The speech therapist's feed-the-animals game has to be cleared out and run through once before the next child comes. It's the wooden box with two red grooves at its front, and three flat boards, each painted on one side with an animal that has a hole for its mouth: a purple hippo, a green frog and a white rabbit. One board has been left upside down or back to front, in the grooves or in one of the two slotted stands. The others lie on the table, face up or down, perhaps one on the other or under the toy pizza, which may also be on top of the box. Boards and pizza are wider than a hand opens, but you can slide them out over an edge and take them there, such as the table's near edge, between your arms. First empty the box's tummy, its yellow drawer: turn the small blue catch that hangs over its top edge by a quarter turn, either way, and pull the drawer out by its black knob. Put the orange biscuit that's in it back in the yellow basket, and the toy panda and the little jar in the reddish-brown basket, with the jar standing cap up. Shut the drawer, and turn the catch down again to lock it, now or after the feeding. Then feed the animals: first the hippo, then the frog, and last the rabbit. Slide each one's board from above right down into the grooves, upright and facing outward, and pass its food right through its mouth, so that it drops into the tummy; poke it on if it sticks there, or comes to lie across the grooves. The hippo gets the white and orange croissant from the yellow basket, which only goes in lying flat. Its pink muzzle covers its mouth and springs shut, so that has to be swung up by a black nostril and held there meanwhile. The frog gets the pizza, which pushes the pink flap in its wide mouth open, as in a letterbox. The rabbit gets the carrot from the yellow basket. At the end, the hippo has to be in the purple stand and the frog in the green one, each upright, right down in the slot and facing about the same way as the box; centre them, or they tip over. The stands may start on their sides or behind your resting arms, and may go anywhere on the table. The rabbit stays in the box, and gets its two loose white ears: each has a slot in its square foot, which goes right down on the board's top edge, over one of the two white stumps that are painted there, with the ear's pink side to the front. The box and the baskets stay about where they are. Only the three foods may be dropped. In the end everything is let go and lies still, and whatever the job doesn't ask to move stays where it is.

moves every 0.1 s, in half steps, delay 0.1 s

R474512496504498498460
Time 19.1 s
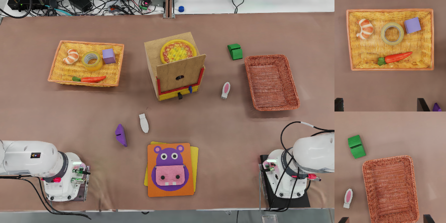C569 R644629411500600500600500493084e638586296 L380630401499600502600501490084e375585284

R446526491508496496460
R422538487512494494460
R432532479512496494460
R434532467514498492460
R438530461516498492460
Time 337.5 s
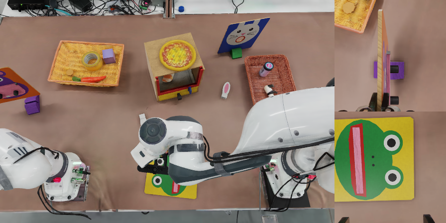C569 R491709283501600500400501509084e600593280 L307680359516599504527499404005e330604241

L524558494504504490495
L528558494504504490495
L528558494504504490494
L528552494502504490495
L526536496502502492495
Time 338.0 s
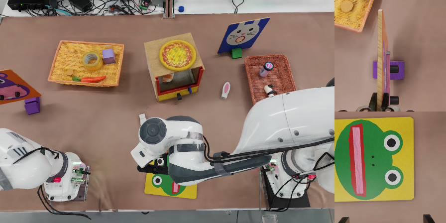C569 R491709283501600500400501509084e600593280 L307684358517598504526499403005e328605241

L518518498
L508502500
L500496500
L494494500
L494496498
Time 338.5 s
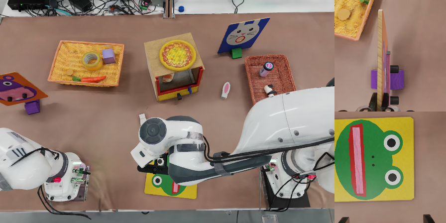C569 R491709283501600500400501509084e600593280 L311688358521598506525500403005e325609238

L494496498
L494496498
L494498498
L494500496
L492500496
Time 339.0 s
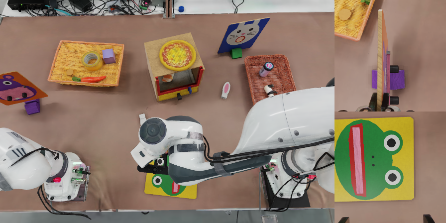C569 R491709283501600500400501509084e600593280 L311687358521598506526500403005e325609238

L492500496
L492506496
L490512496498500500495
L490514496
L492520498500500498495
L492524500
L492524502500500496495
L496520502
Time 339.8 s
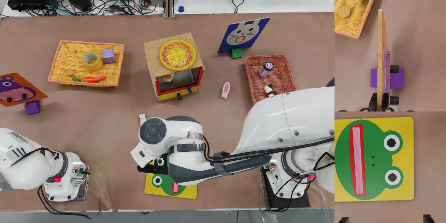C569 R491709283501600500400501509084e600593280 L310689357522597506527500404005e325609238

L498516504
L502512506
L502510508
L502508508
L502508508
L504508506
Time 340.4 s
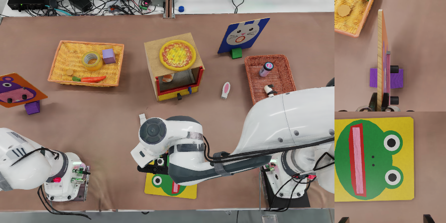C569 R491709283501600500400501509084e600593280 L309690357522597506528500404005e325609238

L504508504
L504504502
hold
hold
hold
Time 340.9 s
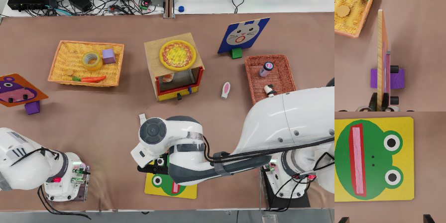C569 R491709283501600500400501509084e600593280 L309691358522597505526499403005e325609239

hold
L502504500
L502508500
L502514500
L504518500
L504520500
L504520500
L504520500
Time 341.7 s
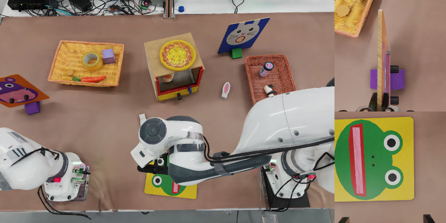C569 R491709283501600500400501509084e600593280 L309693358523597506526500404005e324609239

L502522500
L502516498
L500512498
L500508498
L500506498
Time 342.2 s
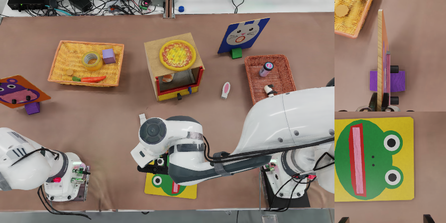C569 R491709283501600500400501509084e600593280 L310696358524597506526499404005e324609240

L500506498
L500506498
L500506498
L498504500
hold
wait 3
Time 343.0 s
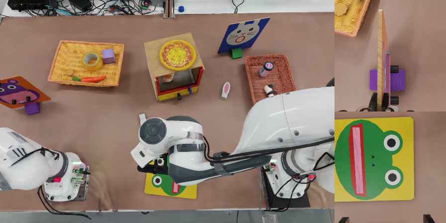C569 R491709283501600500400501509084e600593280 L309696358523597505526499403005e324609240

L500506500
L500510500
L502512500
L502514502
L502516502
L502512502
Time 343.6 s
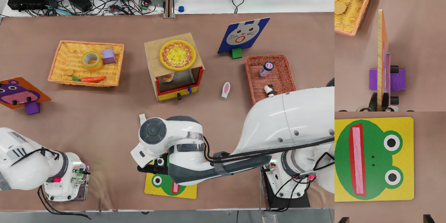C569 R491709283501600500400501509084e600593280 L309698358523597505526499403005e324609240

L502508502
L502506500
L502506500
L502506500
L502506500
L502506500
L502506500
L502506500
L502506498
